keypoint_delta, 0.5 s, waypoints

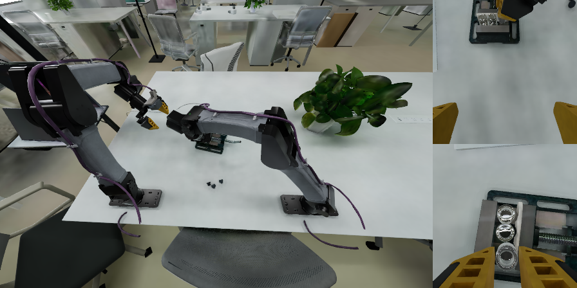R -75 481 374, 8 82 57, 99 -1 -13, 19. L -266 410 416, 63 76 -16, -25 0 -97, 91. Camera 554, -1 83 55, 100 2 0

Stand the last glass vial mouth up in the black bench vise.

R499519504513500501504498501 L500500500499500496502499504
